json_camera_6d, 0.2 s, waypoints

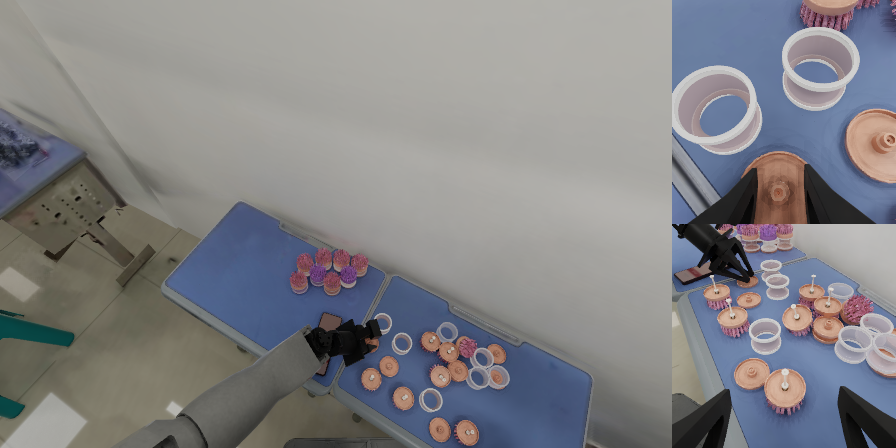R 351 495 674, -45 -47 76, 88 -40 27, 66. L 97 328 925, 71 21 67, 26 80 -54, 29. Base. Camera 972, 0 -56 -83
{"right": {"position": [0.351, 0.495, 0.674], "rotation": [-0.178, -0.788, -0.590, 0.876, -0.400, 0.269], "gripper": 0.066}, "left": {"position": [0.097, 0.328, 0.925], "rotation": [0.651, -0.556, -0.516, 0.262, 0.803, -0.535], "gripper": 0.029}, "base": [0.000, 0.000, 0.000]}

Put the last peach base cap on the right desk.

{"right": {"position": [0.351, 0.495, 0.675], "rotation": [-0.176, -0.783, -0.596, 0.876, -0.401, 0.268], "gripper": 0.067}, "left": {"position": [0.100, 0.324, 0.912], "rotation": [0.657, -0.554, -0.511, 0.258, 0.802, -0.539], "gripper": 0.030}, "base": [0.000, 0.000, -0.001]}
